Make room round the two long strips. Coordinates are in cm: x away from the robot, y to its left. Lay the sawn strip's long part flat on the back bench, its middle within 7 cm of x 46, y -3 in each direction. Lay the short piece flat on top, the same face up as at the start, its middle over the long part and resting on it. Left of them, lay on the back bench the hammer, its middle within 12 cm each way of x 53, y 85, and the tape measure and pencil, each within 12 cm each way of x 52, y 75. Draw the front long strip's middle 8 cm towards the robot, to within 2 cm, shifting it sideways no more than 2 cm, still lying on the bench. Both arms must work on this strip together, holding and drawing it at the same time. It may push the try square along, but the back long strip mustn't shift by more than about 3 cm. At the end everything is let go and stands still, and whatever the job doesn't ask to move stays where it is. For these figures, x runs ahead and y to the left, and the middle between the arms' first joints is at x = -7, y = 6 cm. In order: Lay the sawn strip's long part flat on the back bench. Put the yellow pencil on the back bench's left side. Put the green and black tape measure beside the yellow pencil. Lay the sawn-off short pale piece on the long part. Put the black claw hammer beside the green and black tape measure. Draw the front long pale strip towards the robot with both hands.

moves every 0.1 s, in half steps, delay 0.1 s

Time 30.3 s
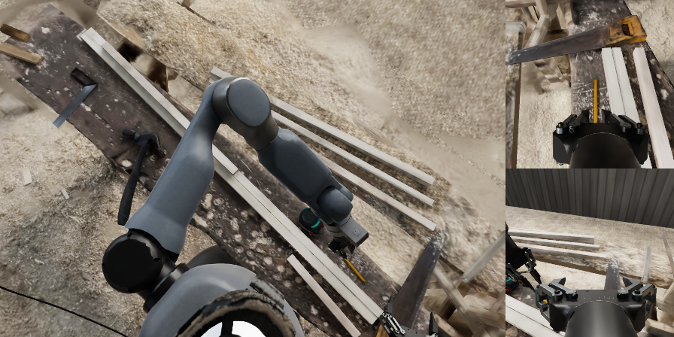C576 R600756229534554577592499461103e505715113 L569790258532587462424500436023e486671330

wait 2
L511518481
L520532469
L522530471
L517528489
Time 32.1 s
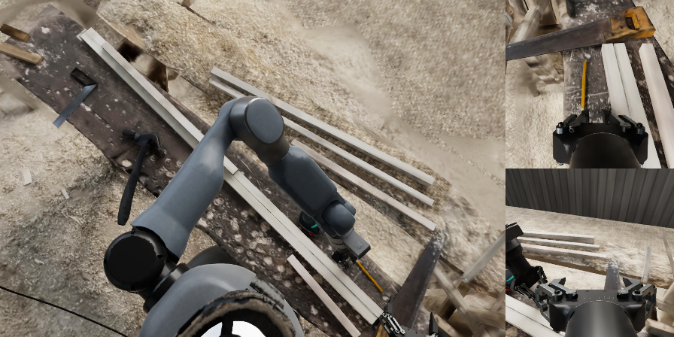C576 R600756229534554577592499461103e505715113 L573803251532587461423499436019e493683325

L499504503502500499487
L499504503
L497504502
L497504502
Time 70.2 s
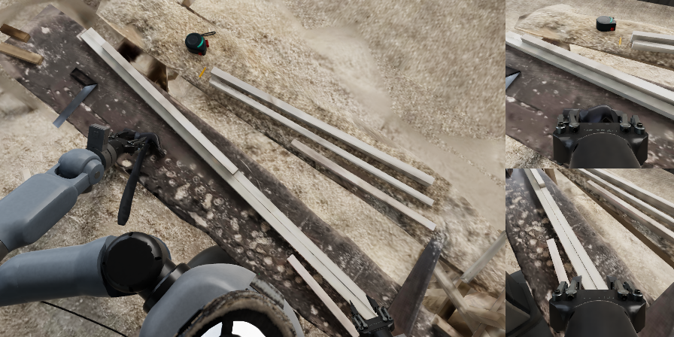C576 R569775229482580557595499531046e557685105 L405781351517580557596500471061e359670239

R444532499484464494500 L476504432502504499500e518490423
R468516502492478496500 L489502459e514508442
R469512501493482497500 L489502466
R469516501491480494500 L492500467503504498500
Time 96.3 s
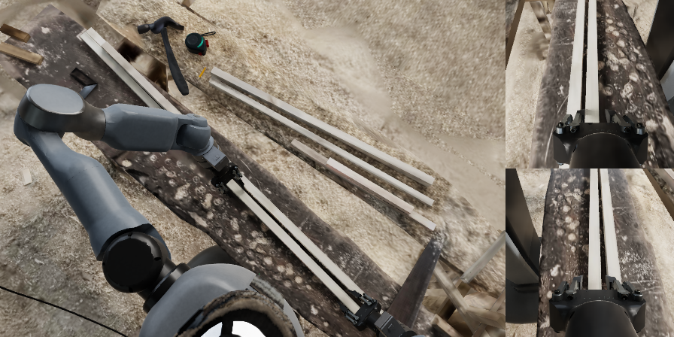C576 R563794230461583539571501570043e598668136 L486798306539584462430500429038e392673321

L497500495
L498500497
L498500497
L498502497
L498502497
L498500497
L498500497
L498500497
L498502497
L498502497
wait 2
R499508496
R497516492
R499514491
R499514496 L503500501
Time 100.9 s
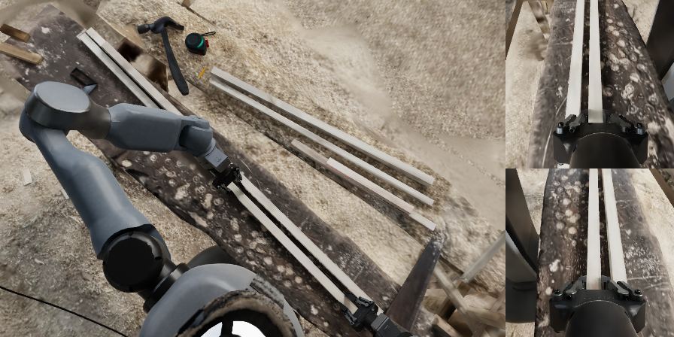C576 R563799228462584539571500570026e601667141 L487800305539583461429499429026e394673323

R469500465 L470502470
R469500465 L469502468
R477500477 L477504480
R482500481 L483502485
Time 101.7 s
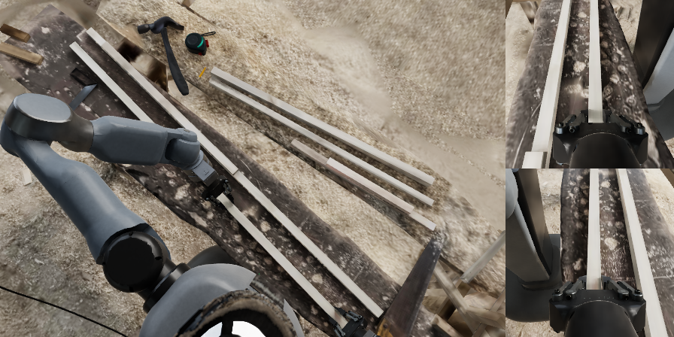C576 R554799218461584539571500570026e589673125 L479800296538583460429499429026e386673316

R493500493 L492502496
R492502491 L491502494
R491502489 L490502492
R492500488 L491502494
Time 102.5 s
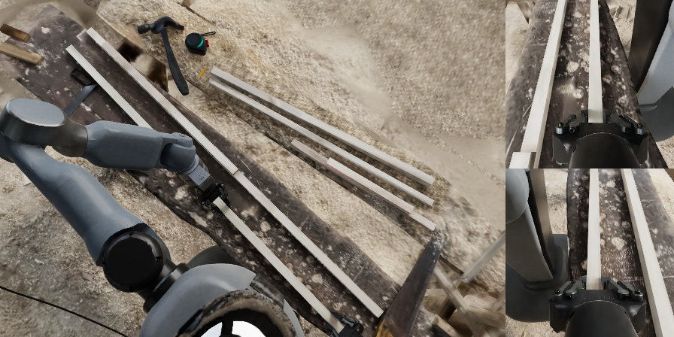C576 R552799215461584539571500570026e584674120 L476800293538584460429499429026e383673313

hold
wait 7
R500500500498500501523 L499502503502498499523
R500500500500500500523 L499502503502498499523
R501500502500500500519 L499500498500500500520
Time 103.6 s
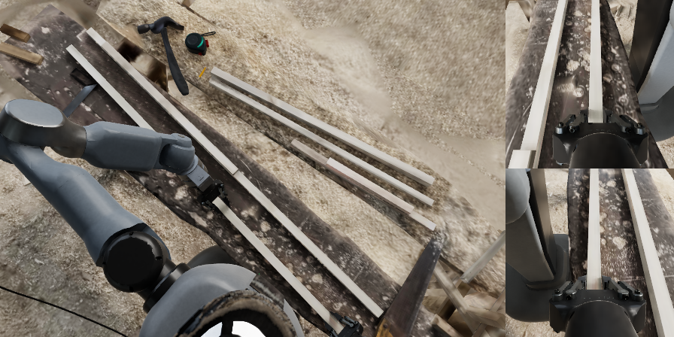C576 R552799215461584538571501570042e584674120 L475801295539584463431500428042e383673313

R499498503500500500506 L502496489497502499506
R499498503 L504496488
R499498506 L505494489
R499498506 L505494489
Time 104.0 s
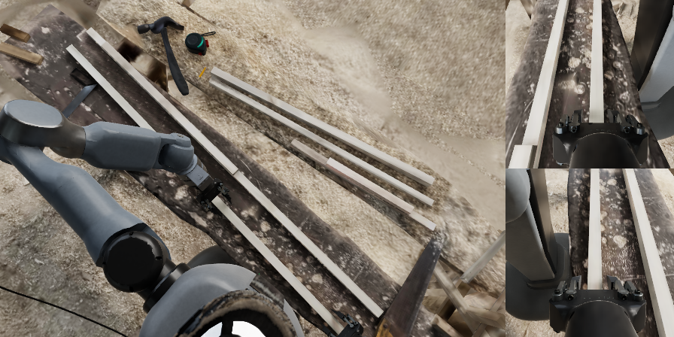C576 R552800214461584538571501570047e583675119 L475801295538585463431500428048e382673312

R499452503 L503450491
R503408501 L502406492
R513386501506502498523 L500386507499504496523
R523390487506500498523 L490388517499504496523
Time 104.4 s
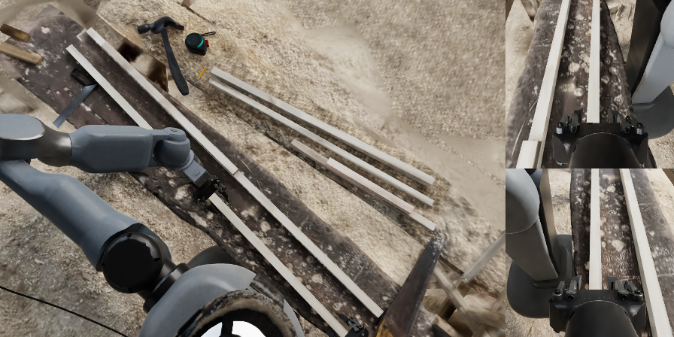C576 R553789213461584537571503570051e571676111 L473790295537585462431498428051e375673304

R520422487504500499515 L491420518499502496516
R516450494 L497448509
R504474499 L502472499
R499488506 L506486494
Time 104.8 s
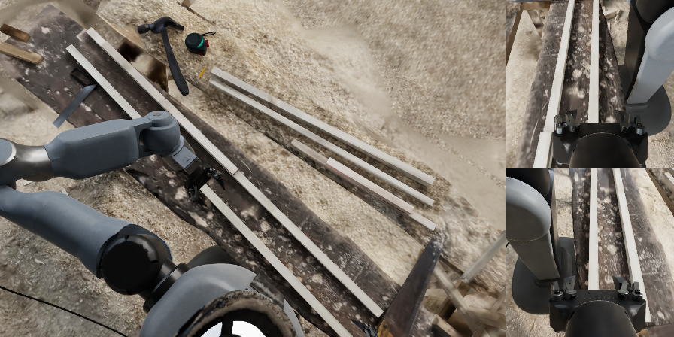C576 R557775209461584538572501570069e556676103 L470777300538585462431499428070e368675292

R494494509 L507492488
R493494507 L506494491
R493494507 L506494491
R496496508 L506494491
R496496508 L506494491
R496496508 L506494491
R496496508 L504494492
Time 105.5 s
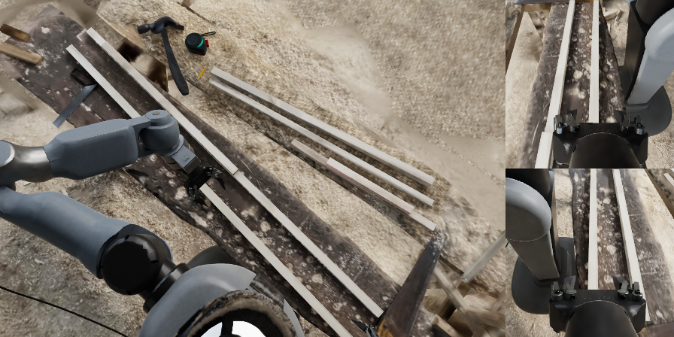C576 R557775209461584538572501570069e556675103 L470776299538584462431499428070e368675291

R494496506 L504496495
R494496506 L503498498
R495496503
R497498502
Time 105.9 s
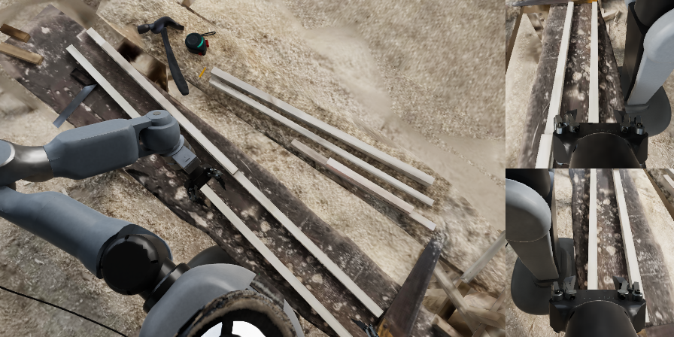C576 R557775209461584539572501570069e556675103 L470775299538584461430499429070e368675292

hold
hold
hold
hold
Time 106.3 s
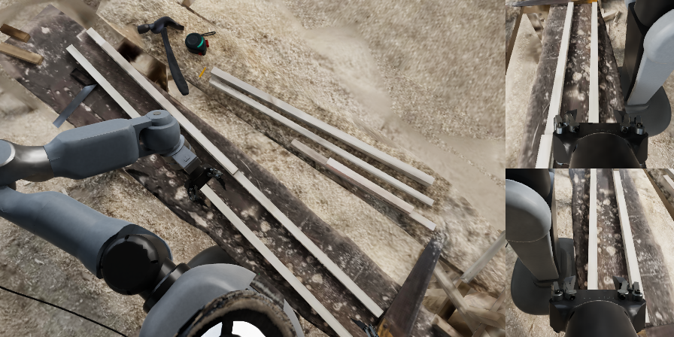C576 R557775209461584539571501570069e556675103 L470775299538584461430499429070e368675292

hold
hold
hold
hold
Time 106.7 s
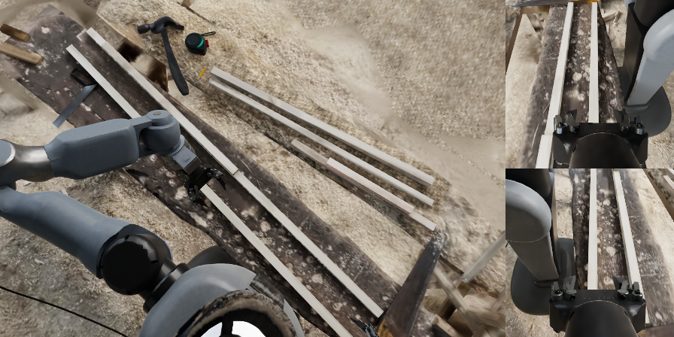C576 R557774210461584539571501570069e556675103 L470775299538584461430499429070e368675292

hold
hold
hold
hold
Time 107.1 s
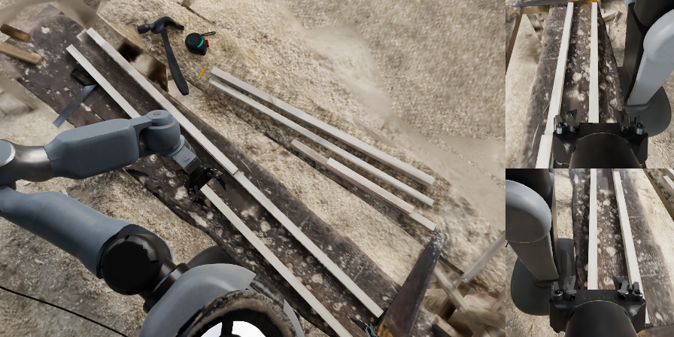C576 R557774210461584539571501570069e556675103 L470775299538584461430499429070e368675292

done
